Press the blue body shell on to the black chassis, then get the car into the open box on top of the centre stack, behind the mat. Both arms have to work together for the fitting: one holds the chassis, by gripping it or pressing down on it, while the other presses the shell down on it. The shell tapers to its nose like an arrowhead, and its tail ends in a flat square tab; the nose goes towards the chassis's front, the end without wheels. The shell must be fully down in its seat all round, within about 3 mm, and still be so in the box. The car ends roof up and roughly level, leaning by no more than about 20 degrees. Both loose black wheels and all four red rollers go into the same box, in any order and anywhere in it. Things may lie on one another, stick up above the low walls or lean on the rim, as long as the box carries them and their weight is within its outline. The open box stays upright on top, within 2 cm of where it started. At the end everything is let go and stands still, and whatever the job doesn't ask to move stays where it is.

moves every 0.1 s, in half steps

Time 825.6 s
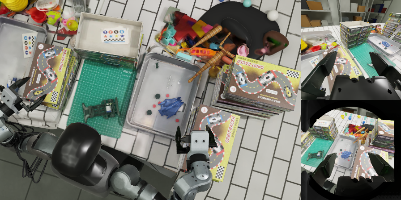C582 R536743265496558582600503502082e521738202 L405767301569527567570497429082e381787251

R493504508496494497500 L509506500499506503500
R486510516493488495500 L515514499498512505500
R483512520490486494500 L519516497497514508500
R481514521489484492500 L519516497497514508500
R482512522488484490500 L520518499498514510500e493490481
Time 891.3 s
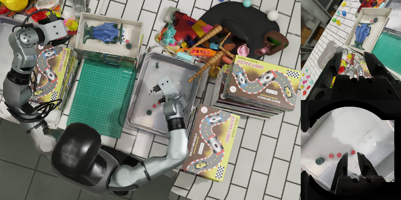C582 R520808300483594529588501547023e525750246 L434746346552572546527538411054e399737289

hold
R502508499
R502514499
R504518498
R504518498
R504518498
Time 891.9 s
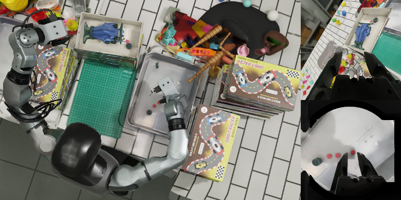C582 R521811299482594530588502547023e525751246 L434746346552572546527538411054e399737289

R502518499
R500518500
R500514500
R501508497
R500510496497500499483
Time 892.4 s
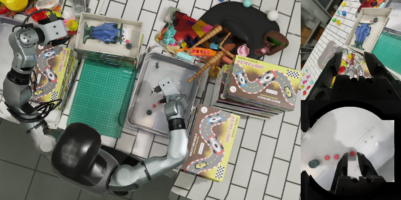C582 R521812300483594531588501547018e525752246 L434746346552572546527538411054e399737289

R499510494497500499484
R497508495496500500494
R496508493496500502495
R498508492496500500495
R496508493496500502495
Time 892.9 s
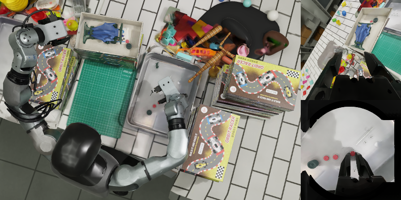C582 R521812300483594531588500547012e525752246 L434746346552572546527538411054e399737289

R499508494
R499508494
R497508495
R497508495
R497508495
R497508495
R497508495
R497508495
R497484495
R497462495
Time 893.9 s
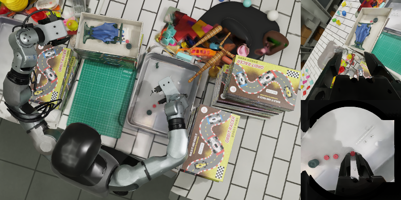C582 R521812299483594529588501547012e524752247 L434746346552572546527538411054e399737289

R488426513504506500490
R480398537515514499490
R469388554522524500490
R465386564527530500490
R460386567527532500490
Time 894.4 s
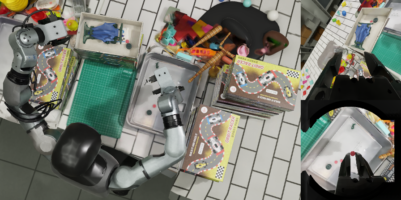C582 R516792309491590542593494535012e521744250 L434746346552572546527538411054e399737289

R464386567529534499490
R460386567530532501490
R463386565528534502490
R446394567530530505490
R442404567532532506490
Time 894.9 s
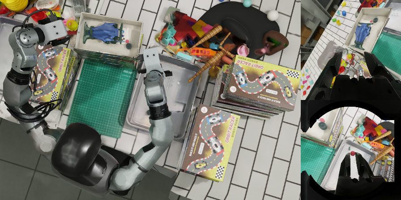C582 R506770324504580560599487510012e510738260 L434746346552572546527538411054e399737289

R433434558530524510490e451482527
R435448548528518511490e461494520
R433460545525514510490
R445472530517508507490
R453478531518508509490
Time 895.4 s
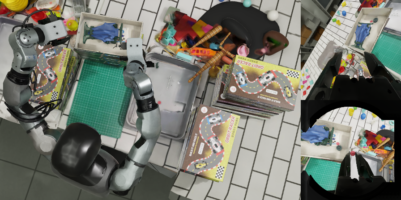C582 R493763333509571570600491496012e501738265 L434746346552572546527538411054e399737289

R445484532520508508490
R435488535519506511490
R454486525515504508490
R478498518507504505490e480516510
R489512514e482518509
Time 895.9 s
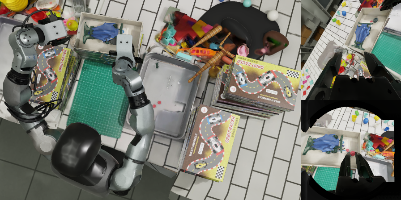C582 R483765338507566575600497493012e497741268 L434746346552572546527538411054e399737289

R500518513500504500490
R504508512
R498502510
R496500509
R497500508502500499490
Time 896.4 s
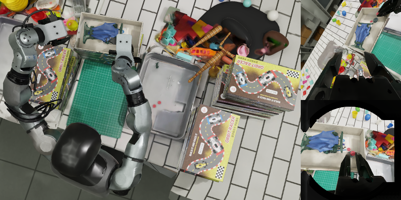C582 R483770340508568573600498492012e494744269 L434746346552572546527538411054e399737289

R499504507
R502504508
R500500509503498496490
R499496507503498496514
R502492504503500496508
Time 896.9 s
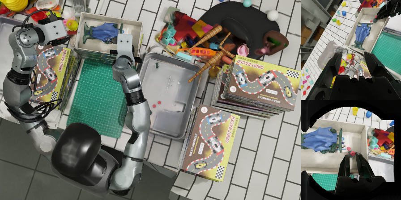C582 R483774341508569572600498491018e493745269 L434746346552572546527538411054e399737289

R497486504
R496486504
R496486504
R497484504
R499488503
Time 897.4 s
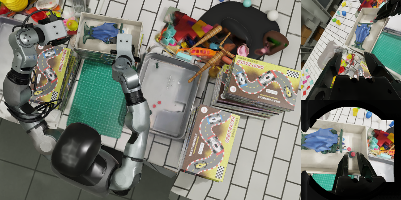C582 R483773341508569572600497492020e493745269 L434746346552572546527538411054e399737289

R499490503
R501492502
R503496501
hold
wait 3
R500482496503500501500
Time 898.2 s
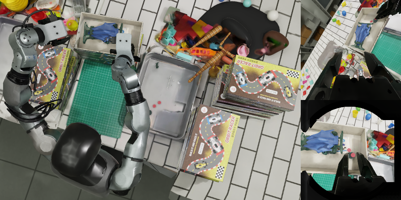C582 R483771341509568573600497492020e494744269 L434746346552572546527538411054e399737289

R498464492506500499500
R504440482507496501500
R506426472507492501500
R531448464500490500508
R542482459492484502508
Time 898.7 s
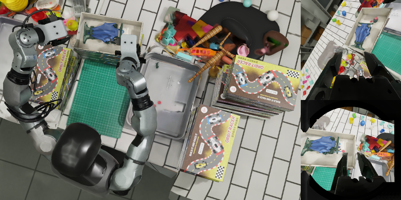C582 R490760337509564576600495492025e500740266 L434746346552572546527538411054e399737289

R555504459487484502500
R548518453482480500505
R546528448480478496505
R546534445479478495500
R530542440479474495500
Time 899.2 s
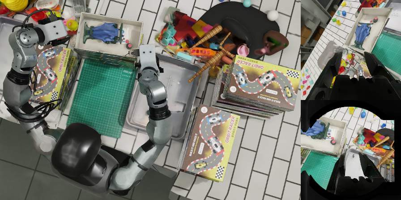C582 R503763326500573569600495506032e511740260 L434746346552572546527538411054e399737289

R516548434479470495500
R504546442482472496500
R498544443484472495500e536500460
R488548441482470496500e533496459
R488546445484474499500
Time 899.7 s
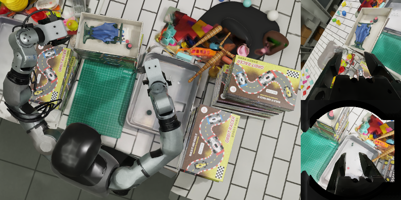C582 R507773313492581558596492525032e520741251 L434746346552572546527538411054e399737289

R473550446483470502500
R481550440484470499500
R489542447487474497500
R491540446487474496500e518494464
R490544445487472496500e515492463
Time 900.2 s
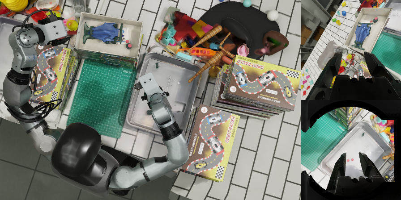C582 R504783300482588545589495545032e524742244 L434746346552572546527538411054e399737289

R489546447486474498500
R486548449486472498500
R490548445485472496500
R493542450487476497500
R494542461490480498500
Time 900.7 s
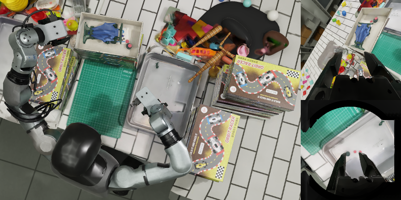C582 R502793287477593530578499562032e527743238 L434746346552572546527538411054e399737289

R495542471493486499500
R497540477495488498500
R498532483497490499500
R499524489499492498500
R498520496
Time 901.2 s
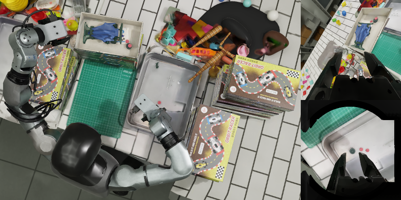C582 R501801282476594524573501569032e528745236 L434746346552572546527538411054e399737289

R500518500
R502518504
R500518504
R498518505
R498518505
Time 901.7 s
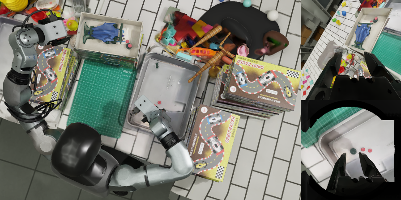C582 R501804282476594523572502569032e528747236 L434746346552572546527538411054e399737289

R498512505
R501506506
R501502506
R500502504
hold
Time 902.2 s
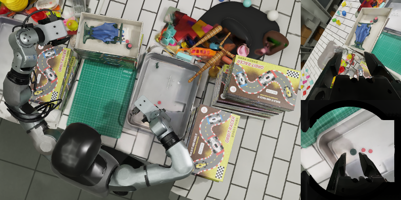C582 R501806282476594523572501569032e528747236 L434746346552572546527538411054e399737289

R500500504
R500498504
R500498504
hold
hold
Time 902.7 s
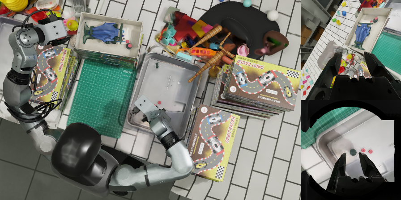C582 R501806282476594524572501569032e528748236 L434746346552572546527538411054e399737289

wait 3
R504510498
R505518497
R506520499
R506518499
R504518498
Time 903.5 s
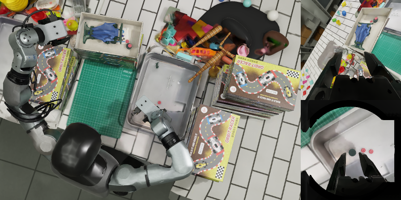C582 R502809282476594524573501569032e529749236 L434746346552572546527538411054e399737289

R503518496
R503514496
R501514497
R499514498
R499512498
